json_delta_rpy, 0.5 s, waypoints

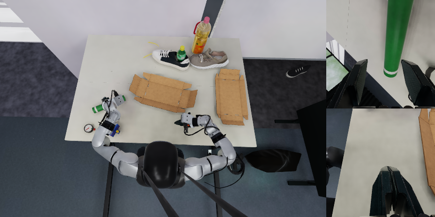R 245 -73 89, 2 86 -51, 100 -3 -1, 0. L 339 339 95, 43 39 -81, -72 -39 -57, 48. Camera 14 4 1000, 33 0 -95, 6 -100 2

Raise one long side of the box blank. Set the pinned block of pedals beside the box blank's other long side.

{"right": {"position": {"x": -0.1, "y": 0.0, "z": -0.1}, "rotation": {"roll": 0.0, "pitch": 0.1, "yaw": 0.0}}, "left": {"position": {"x": -5.7, "y": -1.4, "z": -8.0}, "rotation": {"roll": -0.8, "pitch": 1.3, "yaw": 0.5}, "grip": 0.58}}
